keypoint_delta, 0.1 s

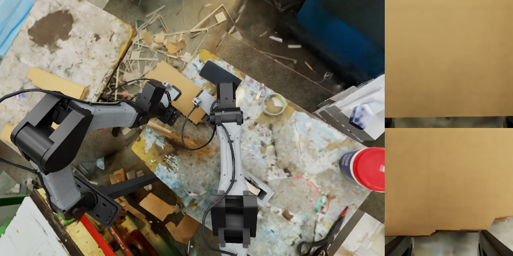R -41 778 148, -31 92 23, 64 2 77, 55. L -210 787 178, 23 94 27, 78 -1 -63, 91. Camera 807, -15 98 12, 99 15 0

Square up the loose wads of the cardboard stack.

R504499490499501499505500505 L495496496507497506501495513
